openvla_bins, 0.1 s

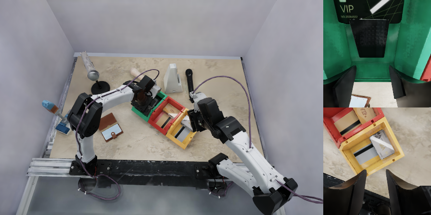R 160 71 854, -25 -14 96, 92 -34 19, 40. L -103 16 1028, 17 25 95, 79 54 -28, 63. Camera 950, 1 -48 -88

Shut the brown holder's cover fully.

117 128 128 128 128 128 116 128 124 120 130 129 128 188
